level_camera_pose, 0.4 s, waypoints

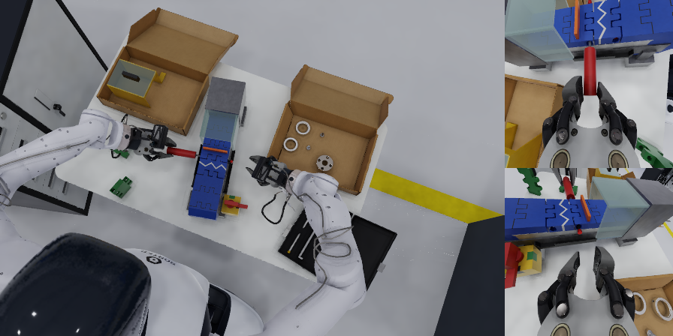R 4 1219 331, -83 33 46, 43 -15 89, 25. L -244 1213 375, 79 61 -7, -18 13 -97, 25. Camera 1321, 1 97 25, 100 -1 0
R501805333417533546543485589025 L439803344579561493482513403025

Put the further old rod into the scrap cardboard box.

R496805334418543537522464591024 L440803344579560493481513403009
